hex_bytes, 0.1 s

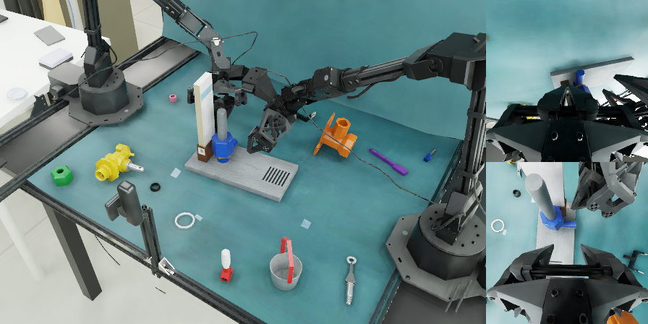R 29 715 843, -54 81 22, 38 0 92, 64. L -64 736 909, 3 88 -47, 87 -26 -43, 0. Camera 796, 0 69 73, 100 0 0

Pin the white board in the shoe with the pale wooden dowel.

8008008008008008000B77FF7FC800800800800FFF
